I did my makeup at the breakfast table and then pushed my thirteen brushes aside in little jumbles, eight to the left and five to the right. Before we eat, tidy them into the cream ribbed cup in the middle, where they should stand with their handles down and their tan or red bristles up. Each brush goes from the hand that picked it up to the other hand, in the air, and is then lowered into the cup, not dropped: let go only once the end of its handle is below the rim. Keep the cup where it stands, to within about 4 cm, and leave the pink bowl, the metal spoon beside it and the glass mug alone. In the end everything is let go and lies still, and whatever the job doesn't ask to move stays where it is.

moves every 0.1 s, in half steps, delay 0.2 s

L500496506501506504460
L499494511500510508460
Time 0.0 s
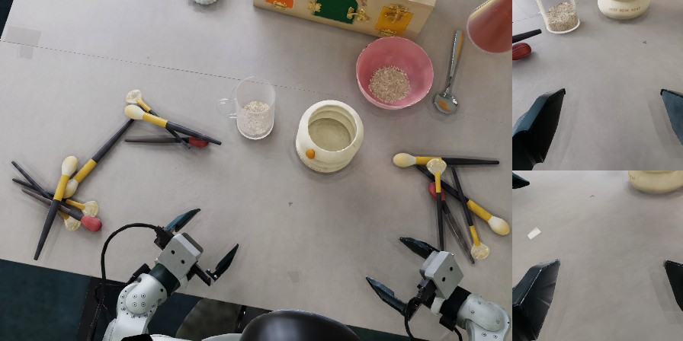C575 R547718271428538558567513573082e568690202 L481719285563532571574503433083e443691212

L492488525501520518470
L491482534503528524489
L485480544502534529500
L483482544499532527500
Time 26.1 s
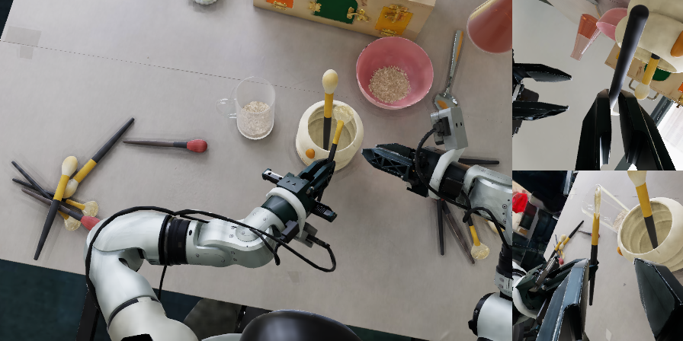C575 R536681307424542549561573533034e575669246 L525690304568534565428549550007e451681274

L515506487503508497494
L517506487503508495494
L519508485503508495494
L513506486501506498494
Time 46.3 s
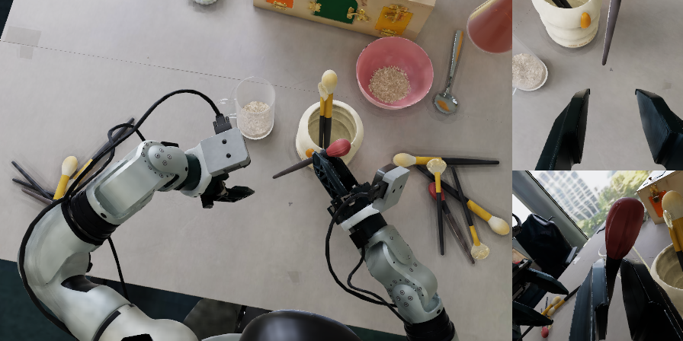C575 R520680308450504586572557539010e564694231 L489691298566573518537488408039e433663265

R531472529488508472491 L437500503497470505500
R529472529489508474491 L441504504498472507500
R529484536484512480491 L444500507499474504500
R529490546482518480491 L434504508500472506500
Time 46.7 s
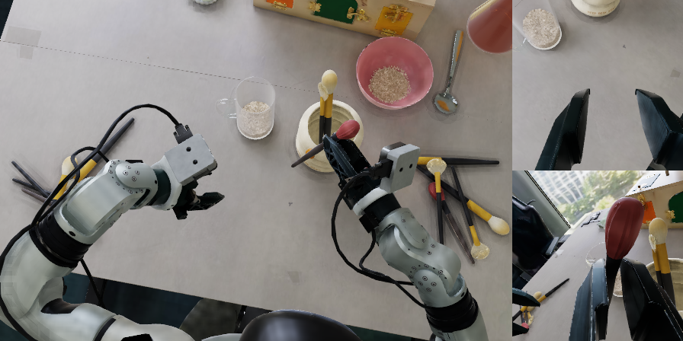C575 R522675312453515587581547536010e567688239 L479693297560576525552487415039e428661258

R530488548483518482491 L427510508496472509500
R529502544481518483491 L425506513501472510500
R528512542480516481491 L420512510499472511500
R529514544480516481491 L412520506497470513500
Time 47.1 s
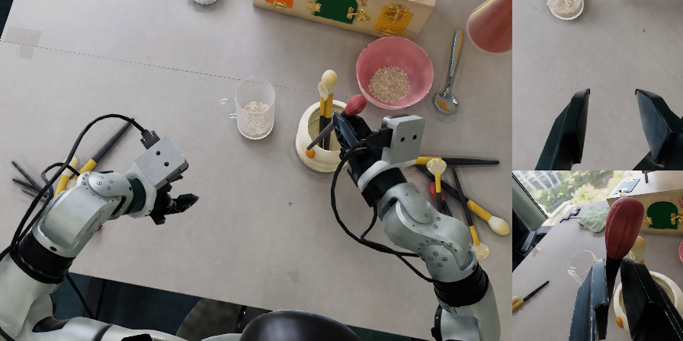C575 R525673319463528589589539525010e567681247 L469695297554578531564487424039e425662251

R523510529486512487491 L440510508499480511500e494490477
R524508520488510487491 L440510506501480510500e493490475
R528504519491508482491e490482517 L432514502500480508500
R529500523492506477491e489476522 L419518500503476510500
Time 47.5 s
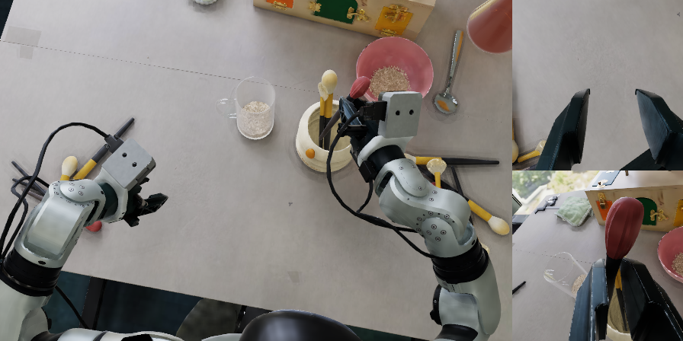C575 R528676324472539588594531516010e566676253 L457698297544583536575489434039e424663246

R530500519495508483491 L438510502503482510500
R527494513497508488491 L438510501505484509500
R519494509498506494491 L428516495503482510500
R517494510500504494491 L414520490505478511500
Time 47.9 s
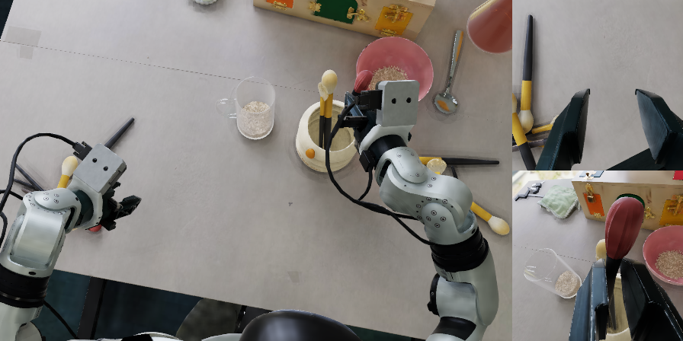C575 R530677327478546586597521514010e564673255 L447701296537584541582492443039e423663240

R514494506 L439512496505484509500
R512490507 L438510492507486509500
R510488506 L430512486507484509500
R510490506 L414518480508480508500
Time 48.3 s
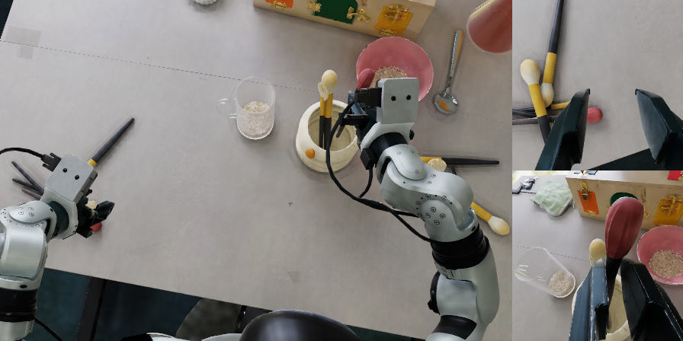C575 R531677327480547586597518513010e564673255 L436704295529583547588496452039e423665235

R510490506 L437510488508486506500
R512490505 L440508487508488506500
R509490504 L441508483508488506500
R505494503 L441508481508486506500
